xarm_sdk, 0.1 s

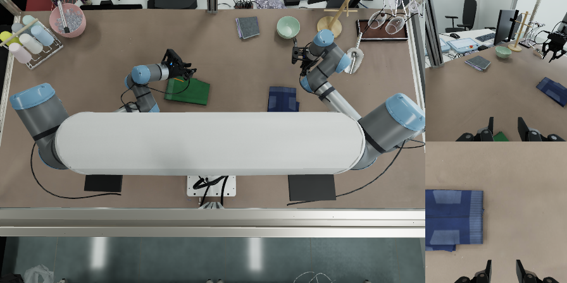R 529 -493 132, 0 0 -100, 100 -10 0, 42. L 494 95 239, 40 -68 -61, -76 -62 18, 41. Camera -143 -22 1530, 20 1 -98, 0 -100 -1
right.set_servo_cartesian([529.2, -493.1, 132.3, -179.8, 0.1, 84.4])
right.set_gripper_position(404)
left.set_servo_cartesian([493.9, 94.7, 239.1, 163.8, -50.2, -38.5])
left.set_gripper_position(399)

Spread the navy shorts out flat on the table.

right.set_servo_cartesian([506.4, -480.9, 120.3, -179.8, 0.1, 84.4])
right.set_gripper_position(410)
left.set_servo_cartesian([490.6, 3.6, 298.9, 204.7, -58.6, -75.1])
left.set_gripper_position(403)
